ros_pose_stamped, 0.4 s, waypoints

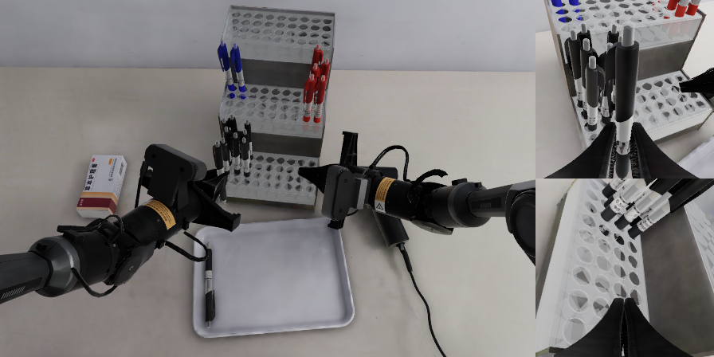R 423 -36 75, 45 80 -38, 74 -11 66, 0. L 359 109 149, 77 -44 -47, -47 -88 6, 10. Camera 12 5 718, 52 4 -85, 4 -100 -2
right_pose: {position: {x: 0.4228, y: -0.0364, z: 0.0750}, orientation: {x: -0.500, y: -0.664, z: -0.551, w: 0.073}}
right_gripper: {position: 0.0000}
left_pose: {position: {x: 0.3586, y: 0.1094, z: 0.1486}, orientation: {x: 0.835, y: -0.192, z: 0.494, w: 0.150}}
left_gripper: {position: 0.0095}

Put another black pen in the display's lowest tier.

right_pose: {position: {x: 0.4189, y: -0.0381, z: 0.0653}, orientation: {x: -0.507, y: -0.668, z: -0.539, w: 0.077}}
left_pose: {position: {x: 0.3806, y: 0.0883, z: 0.1543}, orientation: {x: 0.784, y: -0.229, z: 0.554, w: 0.159}}
left_gripper: {position: 0.0000}
